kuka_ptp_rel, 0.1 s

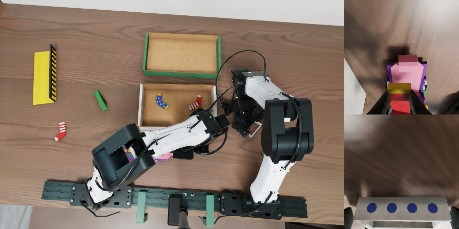R joints 8 119 73 -65 18 -41, 279 -266 15, -30 -36 -88, 78 -63 -1, 87. L joints -59 114 79 -74 -9 29, 173 19 70, -3 35 -94, -100 -3 2, 18. Camera 10 23 925, 31 1 -95, 6 -100 1

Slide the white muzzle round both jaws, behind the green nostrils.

R: GRIP(87.6)
L: PTP_REL {A1 -0.08, A2 0.01, A3 0.04, A4 -0.04, A5 -0.08, A6 -0.07}
L: GRIP(0.0)
